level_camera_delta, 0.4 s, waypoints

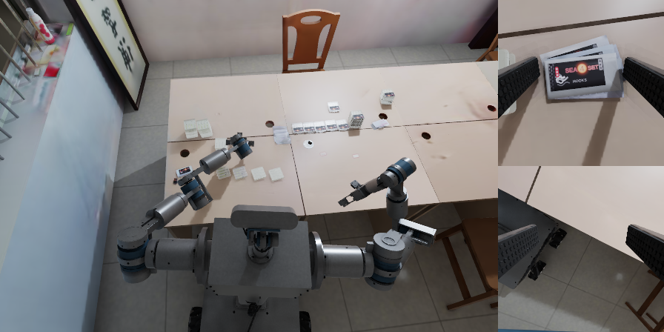R 467 1193 508, -3 97 22, 84 -9 53, 93. L -25 1381 917, 5 87 49, 100 -2 -7, 90. Camera 1388, 1 87 49, 100 -2 0

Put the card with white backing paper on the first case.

R498498502500500500500 L501503500500500500502
